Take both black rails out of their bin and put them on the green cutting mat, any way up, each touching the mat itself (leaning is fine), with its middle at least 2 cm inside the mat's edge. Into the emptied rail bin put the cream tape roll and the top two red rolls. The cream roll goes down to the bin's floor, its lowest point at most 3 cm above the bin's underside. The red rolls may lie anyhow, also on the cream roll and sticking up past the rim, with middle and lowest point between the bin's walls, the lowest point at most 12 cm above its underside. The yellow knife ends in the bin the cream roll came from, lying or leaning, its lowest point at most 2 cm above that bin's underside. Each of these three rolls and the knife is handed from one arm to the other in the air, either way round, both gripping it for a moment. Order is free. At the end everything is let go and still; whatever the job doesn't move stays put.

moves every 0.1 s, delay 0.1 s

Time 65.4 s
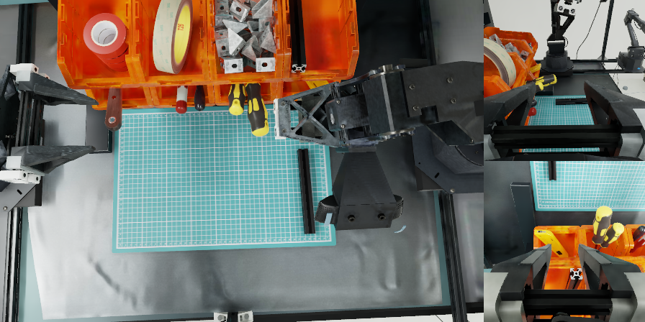C580 R525627289489597520401490495030 L449623284600499501501498400057

R496495566497501531500
R496500549497501525500
R498501536497501519500
R498500518498500511500
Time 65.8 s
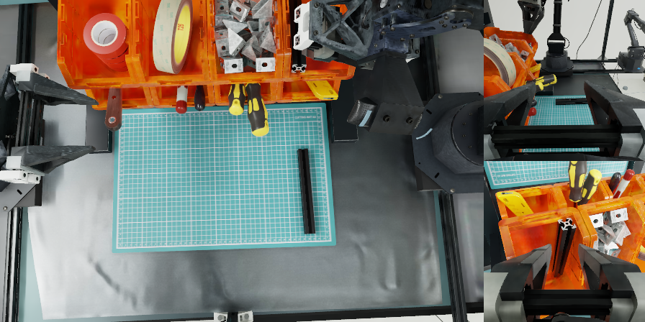C580 R523625309459590516409459496030 L449623284600499501501498400057

R498499508499501505500
R499498503
R499498501
R498498501
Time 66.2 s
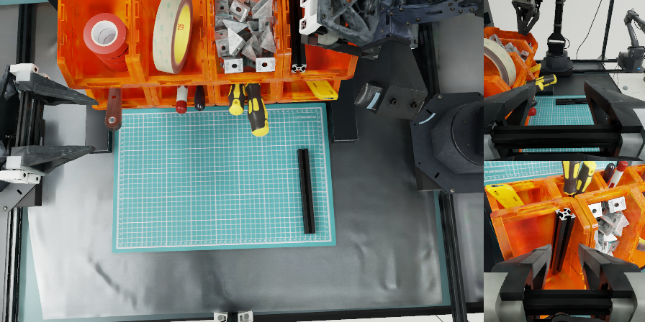C580 R523625312454587515412453497030 L449623284600499501501498400057

R498498501
R499499501
R499498501
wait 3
R496507501
R493515502
R491523503
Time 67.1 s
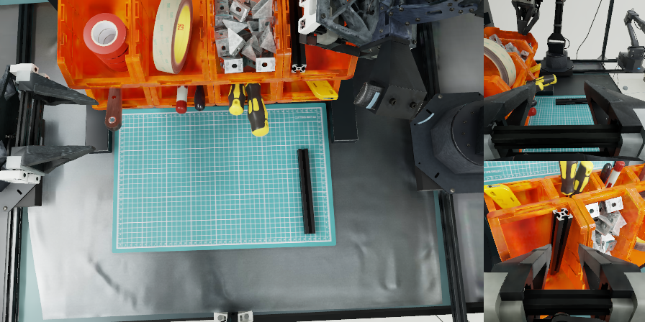C580 R522625312452586515412452497030 L449623284600499501501498400057

R491526503
R492525504
R493522504
R496520502
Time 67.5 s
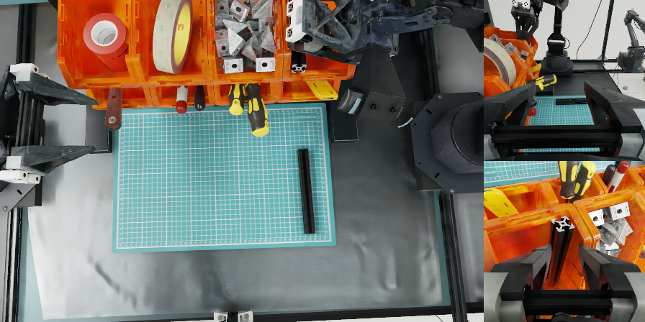C580 R519631313452586515413452496030 L449623284600499501501498400057

R499518501
R500514501
R500510500
R501507499499498496500
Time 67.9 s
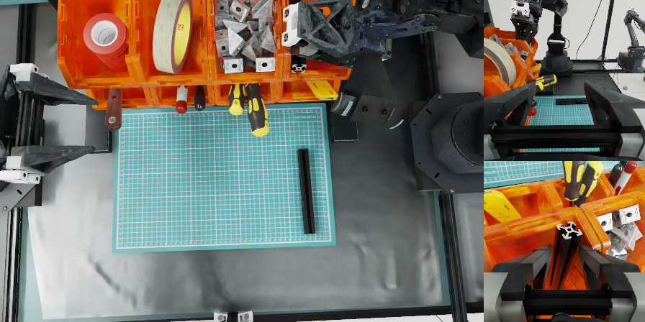C580 R518635314452586516412452497029 L449623284600499501501498400057

R503506499498497492500
R505503500496493486500
R508500502495491481500
R510499503494489477500
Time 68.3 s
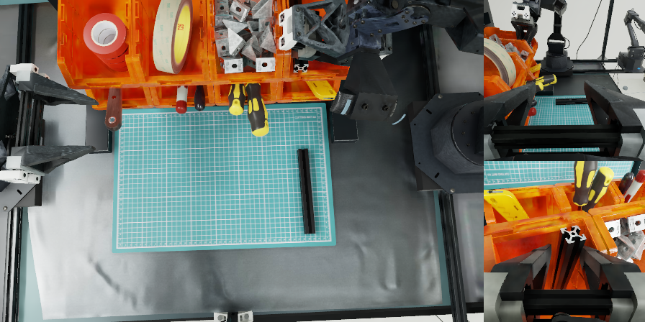C580 R520636314461591511408462492030 L449623284600499501501498400057

R511499502494488474500
R511500501495489476500
R511500501496490478500
R509501501497493483500
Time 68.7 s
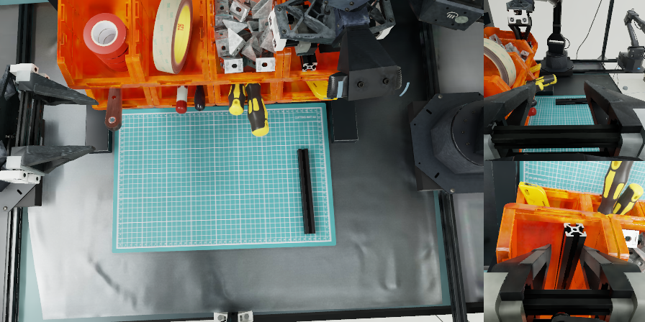C580 R523636314487599502403488480030 L449623284600499501501498400057

R506500501498495488500
R504500501499497494500
R503500501500499497500
R501500501500500498470
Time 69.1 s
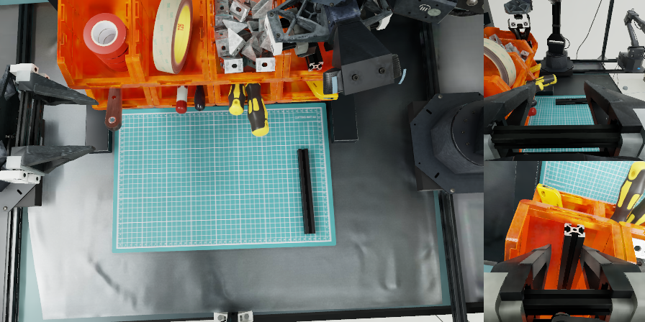C580 R525636314500600499403499475030 L449623284600499501501498400057

R501501501500500498470
R501500500500500499481
R501500500500500499482
R501500500500500499482
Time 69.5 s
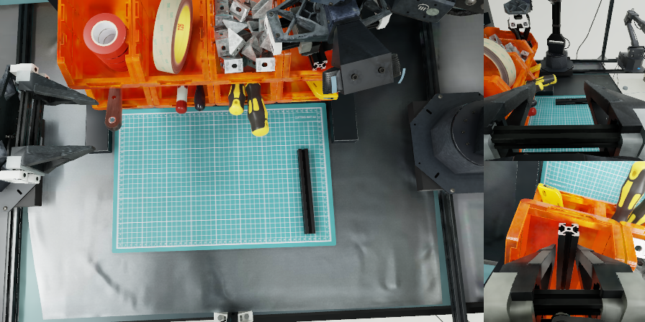C580 R525636315500600499403500475019 L449623284600499501501498400057

hold
hold
hold
hold
R500494498505503501490 L500497501500500505476
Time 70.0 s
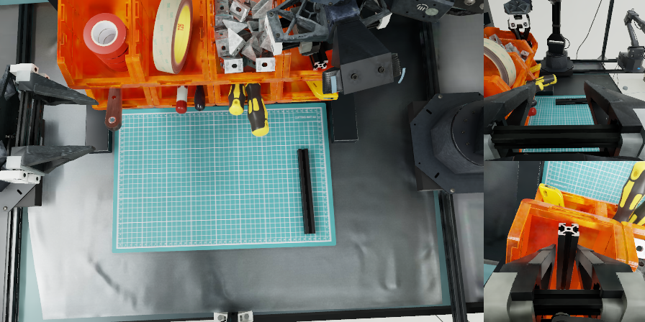C580 R525636315501600499403501475019 L449623284600499501501498400057

R500488496509505502490 L500494502500499510476
R499477486516509503490 L500486504501499518485
R499468478521511505490 L500481507501498525500
R495473455515508505490 L499480511501497530500
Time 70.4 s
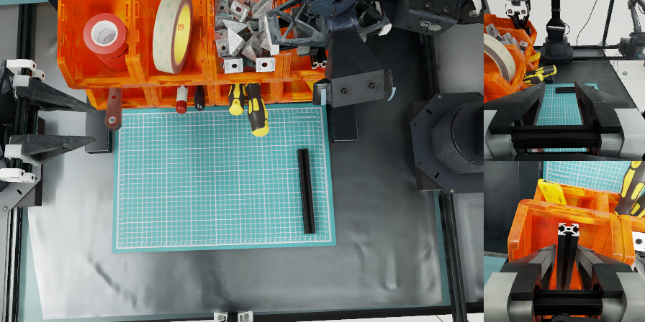C580 R525633314502599512401504485019 L450622284599515501502498400034

R491484438508504503490 L499482513501497533500
R489492428503502502490 L499486516501498535500
R488496425 L499488518501499535500
R487499425500501500490 L499491522500499534500
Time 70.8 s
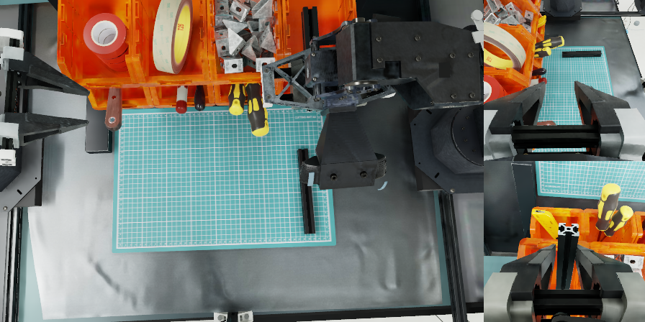C580 R522628293500597522400502493019 L450616289585553504505500400033

R487500425500502500490 L499494524499499534500
R489514429 L499496526499500534500
R490526433500501501490 L498497528499500534500
R494546451 L498497528499500534500
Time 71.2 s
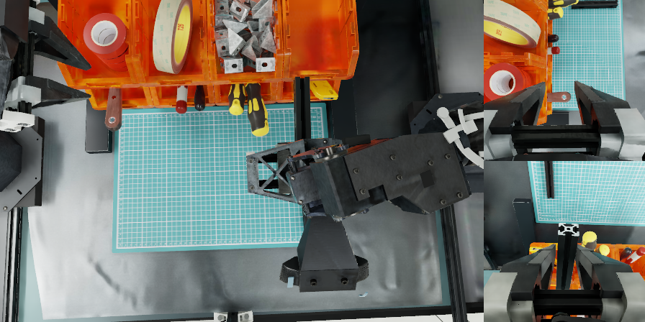C580 R518631268501597524400502496019 L450616297555583503505501400033

R496560467 L498497529499500534500
R499570484 L497496527499500531500
R501574492 L496495526500500529500
R503575494 L496494520500500521500
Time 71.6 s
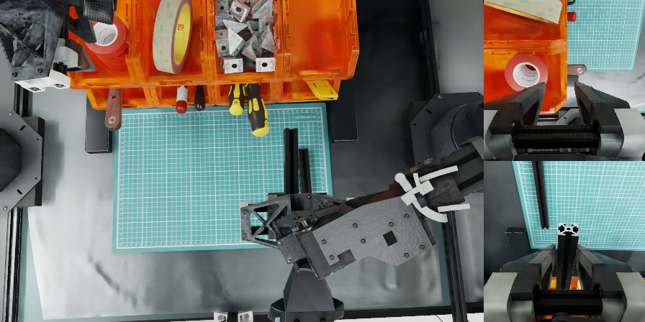C580 R517649258500597523400501496019 L451617306521598501505500400033

R504576494 L495494514500500515500
R505574494 L495494507500500507500
R505571495 L495493503
R505558496 L496493501
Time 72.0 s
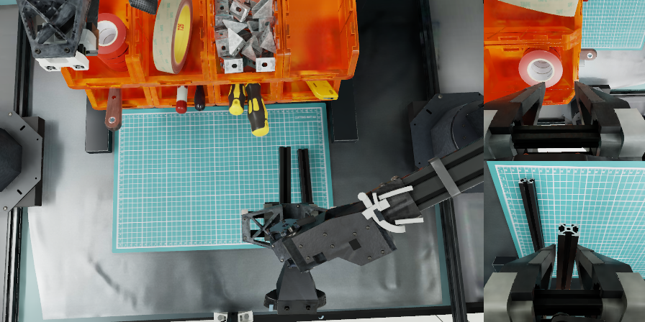C580 R517678256500597523400501497019 L451617311499600500504500400033

R504545497 L495493501
R504532497 L495494501
R504524498 L495493501
R505518498 L496494500
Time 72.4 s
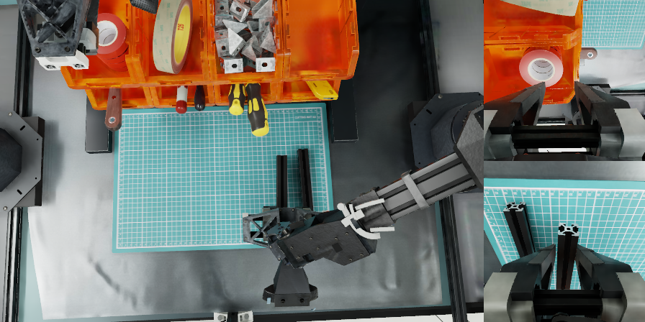C580 R517693256500597523400501497019 L450617311499600500504500400033

R505514498 L497494500
R504508498 L498496499
R505504499 L498498500
R504501499
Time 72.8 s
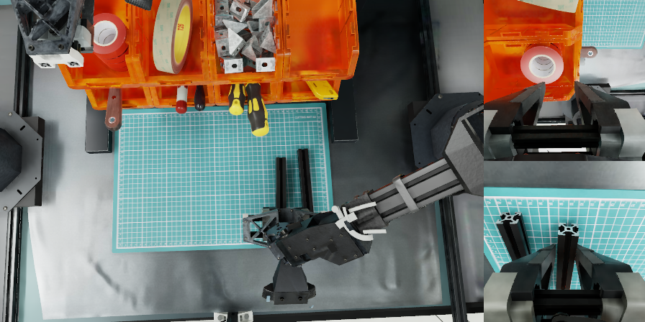C580 R517698256500597523400501497019 L450616311500600500504500400033

R505501499
R505500498
R505500499
R503499498
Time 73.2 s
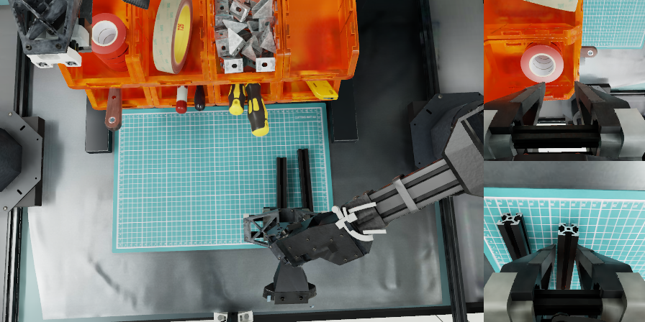C580 R517698256500597523400501497019 L450615311500600501504501400033

R501498499
R500498499
R500498500
R500497499
R499498500
R499498499
R499498499
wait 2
